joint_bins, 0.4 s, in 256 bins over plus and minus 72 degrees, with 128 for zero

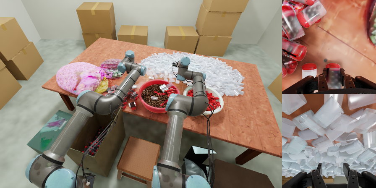R joints 77 -15 25 -147 -84 -6, 1068 -389 106, 73 -6 -68, 8 100 0, 54. L joints 67 -15 13 -91 -87 52, 903 83 38, 8 3 -100, 96 26 9, 34. Camera -129 -55 952, 69 3 -73, 4 -100 0

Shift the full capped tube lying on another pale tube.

128 128 128 128 128 128 159 128 128 130 126 128 129 137
